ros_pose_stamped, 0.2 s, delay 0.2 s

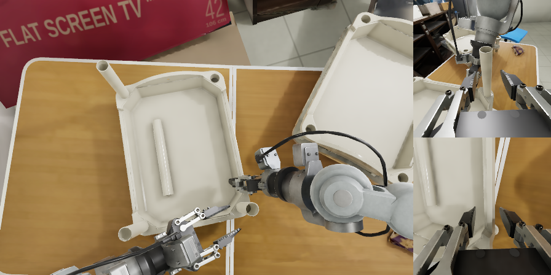R 334 36 61, 8 45 -89, 19 -88 -43, 44. L 251 69 231, 41 -81 -42, -89 -46 0, 41. Camera 284 118 841, 20 0 -98, 4 -100 0
right_pose: {position: {x: 0.3340, y: 0.0365, z: 0.0605}, orientation: {x: -0.969, y: -0.084, z: -0.060, w: 0.225}}
right_gripper: {position: 0.0442}
left_pose: {position: {x: 0.2510, y: 0.0689, z: 0.2311}, orientation: {x: 0.719, y: -0.440, z: 0.459, w: 0.280}}
left_gripper: {position: 0.0412}

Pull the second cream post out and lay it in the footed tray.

right_pose: {position: {x: 0.3336, y: 0.0365, z: 0.0605}, orientation: {x: -0.969, y: -0.084, z: -0.058, w: 0.224}}
right_gripper: {position: 0.0448}
left_pose: {position: {x: 0.2608, y: 0.0513, z: 0.2219}, orientation: {x: 0.719, y: -0.440, z: 0.459, w: 0.280}}
left_gripper: {position: 0.0465}
